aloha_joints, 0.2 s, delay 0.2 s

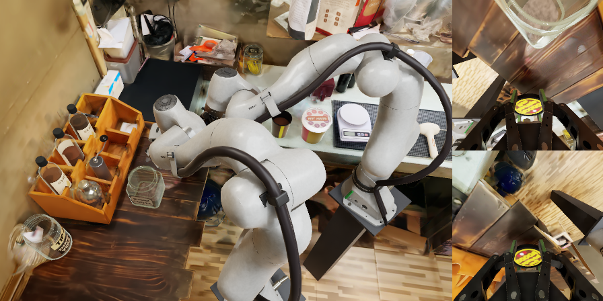R joints 9 16 32 -118 8 141 124, 452 133 201, -2 28 -96, -100 -4 1, 51. L joints 24 -14 -30 -143 -16 131 -85, 448 237 214, 1 -9 -100, 100 4 1, 50. Camera -187 540 1253, 46 -36 -82, -61 -79 0
[0.411, -0.236, -0.520, -2.498, -0.281, 2.291, -1.491, 0.58, 0.164, 0.275, 0.563, -2.054, 0.132, 2.456, 2.171, 0.59]

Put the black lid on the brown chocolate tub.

[0.357, 0.103, -0.624, -2.196, -0.059, 2.292, -1.668, 0.59, 0.047, 0.269, 0.515, -2.082, 0.217, 2.499, 2.072, 0.59]
